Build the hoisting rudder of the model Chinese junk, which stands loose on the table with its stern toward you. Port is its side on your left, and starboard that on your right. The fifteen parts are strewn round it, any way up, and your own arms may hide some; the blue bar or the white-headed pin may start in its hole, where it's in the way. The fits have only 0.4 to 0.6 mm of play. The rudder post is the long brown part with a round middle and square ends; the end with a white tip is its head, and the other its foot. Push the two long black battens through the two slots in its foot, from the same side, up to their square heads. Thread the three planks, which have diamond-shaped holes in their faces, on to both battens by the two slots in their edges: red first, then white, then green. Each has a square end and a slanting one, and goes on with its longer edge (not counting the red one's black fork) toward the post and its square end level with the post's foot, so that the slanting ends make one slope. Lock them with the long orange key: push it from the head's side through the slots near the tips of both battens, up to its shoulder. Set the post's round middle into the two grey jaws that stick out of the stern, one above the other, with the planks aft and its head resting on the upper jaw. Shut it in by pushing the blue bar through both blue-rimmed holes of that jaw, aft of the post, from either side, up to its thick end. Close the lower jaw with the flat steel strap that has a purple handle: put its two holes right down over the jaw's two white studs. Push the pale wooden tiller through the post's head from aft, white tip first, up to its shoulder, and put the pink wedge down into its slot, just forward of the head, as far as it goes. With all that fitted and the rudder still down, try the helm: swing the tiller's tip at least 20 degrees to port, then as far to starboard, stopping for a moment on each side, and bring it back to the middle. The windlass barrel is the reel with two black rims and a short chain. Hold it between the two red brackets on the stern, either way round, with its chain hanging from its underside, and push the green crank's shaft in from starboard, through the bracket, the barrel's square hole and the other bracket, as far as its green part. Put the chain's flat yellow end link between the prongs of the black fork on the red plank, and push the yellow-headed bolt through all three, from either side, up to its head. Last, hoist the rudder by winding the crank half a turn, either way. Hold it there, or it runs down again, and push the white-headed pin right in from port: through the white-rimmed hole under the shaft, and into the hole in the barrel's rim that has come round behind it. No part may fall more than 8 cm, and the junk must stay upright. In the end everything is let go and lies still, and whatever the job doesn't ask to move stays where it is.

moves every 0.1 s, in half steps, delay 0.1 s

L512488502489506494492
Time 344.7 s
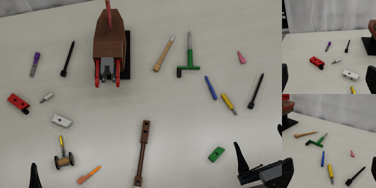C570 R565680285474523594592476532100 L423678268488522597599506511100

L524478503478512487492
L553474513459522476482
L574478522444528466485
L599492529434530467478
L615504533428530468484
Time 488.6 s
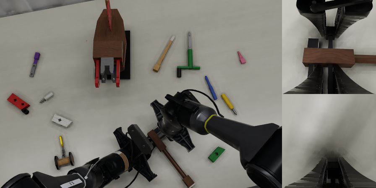C570 R518723298501600499561499421014 L505723290559568543559500419013

R480500495
R484500498
R484500498
R484500496
R484500496500500500490
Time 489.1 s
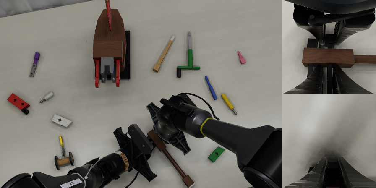C570 R515723296500600499561499421014 L505723290559568543559500419013

R486500498
R488500500
R490498503
R493500505
R493500505
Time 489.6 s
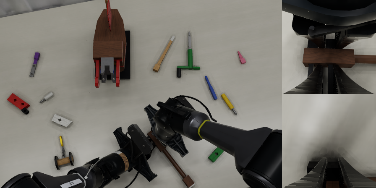C570 R514723295501600499561499421014 L505723290559568543559500419013

R493500505
R493500505
R493498505
R493500505
R496500503
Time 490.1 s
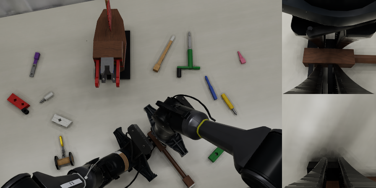C570 R514723295502600498561497421014 L505723290559568543559500419013

R496500503
R496500503
R498500502
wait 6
R498500502500500502514
hold
hold
R506500499498500498491
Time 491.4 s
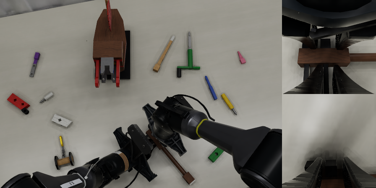C570 R512723296500600500561500421026 L505723290559568543559500419013

R506500497498500498490
R507500495498500498495
R507502495
R506500497
R504500497
R504490497
R507480495498500498500
R506450501500492500500
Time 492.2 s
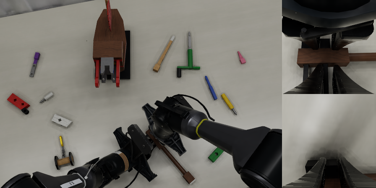C570 R512723296500600500561500421017 L505723290559568543559500419013

R505424505503486504500
R507392507514464514507
R511372508523446521507
R521366495531434522510 L495494495
R531372482534428521507 L487486490
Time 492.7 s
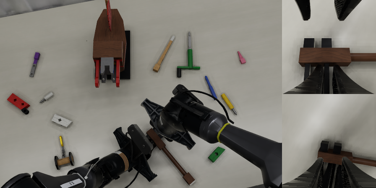C570 R513701297488599510579516441027 L505723290559568543559500419013

R542376471538426517510 L465472489501498504507
R549378466541426513507 L443462488501498508507
R556384457545426510508 L407468500505498527515
R563390450546426506505 L381476512506498543512
R564402440548428502500 L364490520504500561520
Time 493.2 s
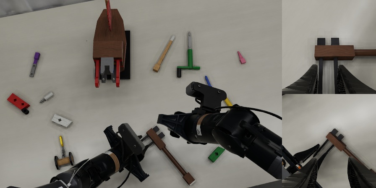C570 R524673288465590527593536502040 L492714292550572548560511421034

R568412432551428499500 L356498521501504571515
R562432432547434496500 L354500521494506574518
R557448433543442496500 L357492525489506571512
R544466445533456496500 L360486524478500560517
R534478458527466495500 L362484522471490549513
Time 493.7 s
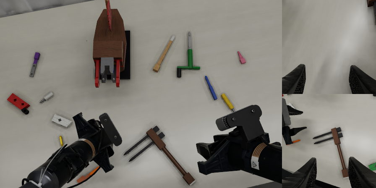C570 R535660275452581535582527550040 L464712298513590542547532418065

R519490476515480496500 L366480525466478532520
R510496489506492499500 L369480529465470520515
R504500497 L373484532465462505515
R504500499 L376490534466458496509
L378496534469454488500
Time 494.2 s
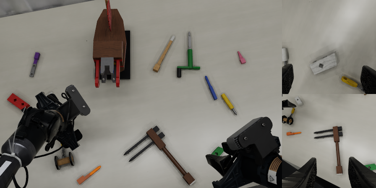C570 R536659273451580535579525556040 L437708308497597525564521426090

L382500537472454484500
L383510533472460486500
L385518531473466488500
L396528524475478493500
L409534518474488495500
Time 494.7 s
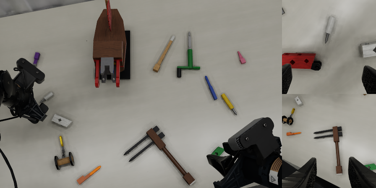C570 R537659272451579536579525556040 L415710317499599511582507443090

L432532507478496497500
L450528499482500498500
L473516492486502498500
L487508490490502499500
L494502487492502499500
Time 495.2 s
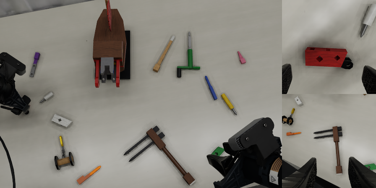C570 R537659272451579536579525555040 L405715320501600503583501444090

L496502487494502499500
L498502488
L498502488
L497502490
L497500492
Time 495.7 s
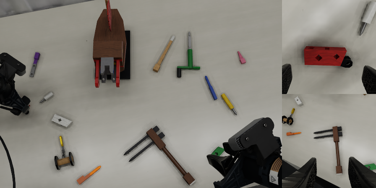C570 R537659272451579536579525555040 L405715319501600501582500443090

L497500496
hold
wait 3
L500512500
L500524500
L500532502
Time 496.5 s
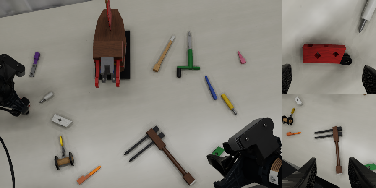C570 R537659272451579536579525555040 L405716319501600500582499443090

L500536500
L500532500
L500522500
L500518500
L500518500
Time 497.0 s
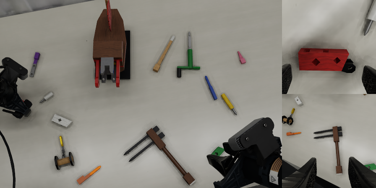C570 R537659272451579536579525555040 L405721319501600500582499443090

L500522498
L502524498
L500520498
L500514500
L500508500
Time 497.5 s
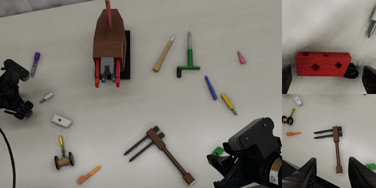C570 R537659272451579536579525555040 L405724319501600500582499443090

L500506498
L500506498
L500504500
L500504500
hold
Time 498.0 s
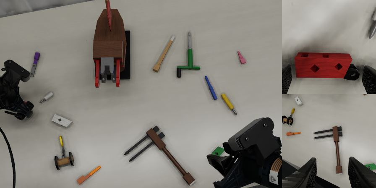C570 R537659272451579536579525555040 L405724319501600500582499443090

hold
hold
hold
hold
L500500500500500502473
L500500500500500500473
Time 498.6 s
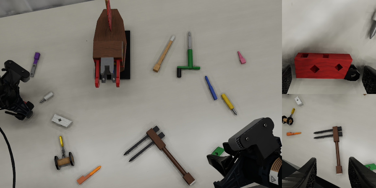C570 R537659272451579536579525555040 L405724319501600500582499443077

L502500500500500500486
L502500500500500500489
L502500500500500500489
L502500500500500500489
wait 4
R490486511494504501500 L500488500
R483472524487510504500 L500476498
R464492542465524505493 L533456482498504502490
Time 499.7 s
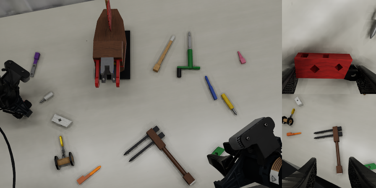C570 R536657273451580535580527553040 L405724319501600500582499443074

R446524555445536503493 L567438467497508504490
R443558563431544501491 L601440451497512504490
R445574565427548500494 L619452443497514504490
R453586562427550500493 L625468438499516504490
R458592561427552500495 L625478438501516504490
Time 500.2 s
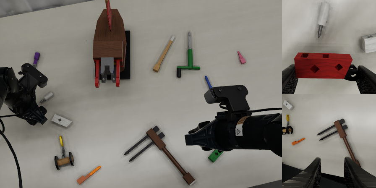C570 R526668286458590510591541511027 L424715309499600499576500436074

R466598556430554499493 L624486436504516503490
R471602555430554499494 L621492437506514501490
R475608549430554497500 L618498433506514499490
R478612547432556497500 L616504429506514499490
R480618542432556497500 L611510424506514497490
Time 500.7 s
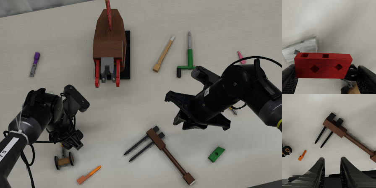C570 R521691297459589480585530457020 L449714294497600500568502426074

R483622538434558497500 L608514419507512495490
R484616528444552497500 L604520417505512493490
R483608520452546496500 L604524415505510493490
R483582510468532496500 L600528429501506492490
R481562504478522497500 L595532440499502492490
